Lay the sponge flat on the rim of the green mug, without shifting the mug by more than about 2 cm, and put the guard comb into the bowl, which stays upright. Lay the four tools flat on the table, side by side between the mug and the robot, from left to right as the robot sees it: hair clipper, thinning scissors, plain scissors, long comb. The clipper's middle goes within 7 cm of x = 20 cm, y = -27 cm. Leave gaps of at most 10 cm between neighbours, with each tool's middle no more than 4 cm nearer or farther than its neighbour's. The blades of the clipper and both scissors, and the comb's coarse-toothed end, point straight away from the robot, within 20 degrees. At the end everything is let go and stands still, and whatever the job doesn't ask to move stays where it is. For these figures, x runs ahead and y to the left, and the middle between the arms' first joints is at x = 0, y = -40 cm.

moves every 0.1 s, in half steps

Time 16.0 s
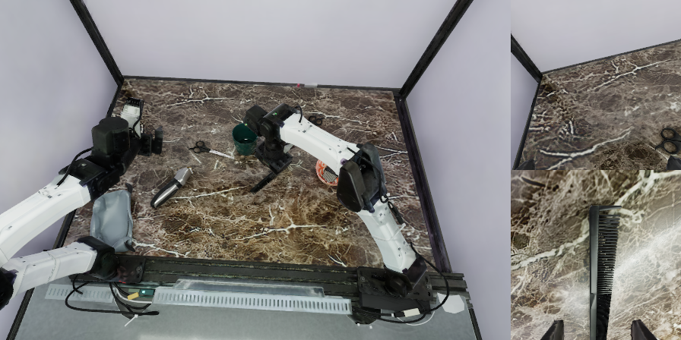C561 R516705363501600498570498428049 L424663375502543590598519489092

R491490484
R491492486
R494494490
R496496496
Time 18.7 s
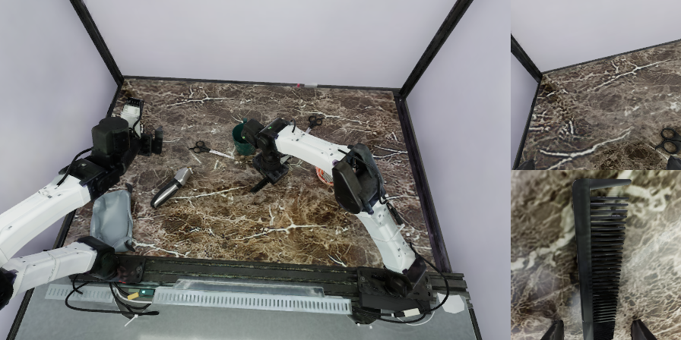C561 R515716360500600498568498427049 L424663375502543590598519489092

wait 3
R502504500
R502508500
R502508500
R502508500
R502508498
R502508500
R502508500
R502506500
R502508498
R502508500
R502508500500500500460
R502508498500500500460
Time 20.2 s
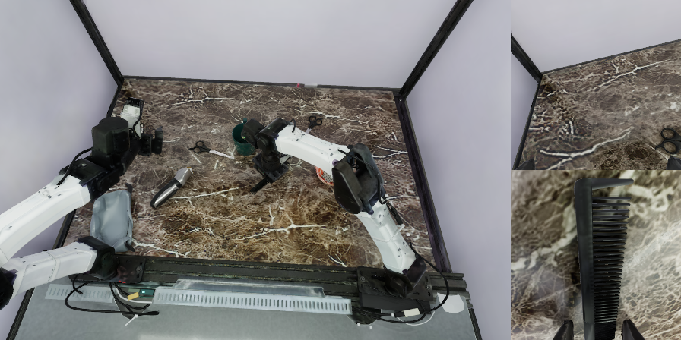C561 R514716360500600498568499427029 L424663375502543590598519489092

R502508498500500500466
R504508496498500498479
R504508496498500498480
R504508496498500498479
R504486496
R504466496
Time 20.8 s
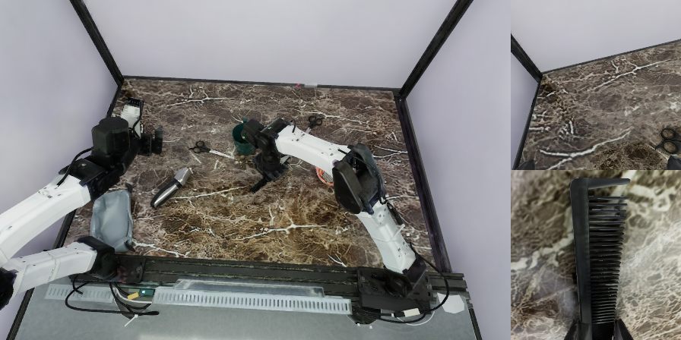C561 R514716360500600498568499427022 L424663375502543590598519489092

R504450498
R502436500
R498442502
R500456500
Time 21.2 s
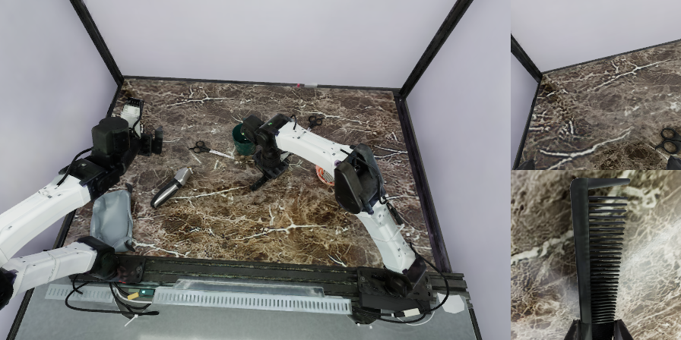C561 R514712360501600498568498427022 L424663375502543590598519489092

R502468498
R502470500
R498470502
R498470504
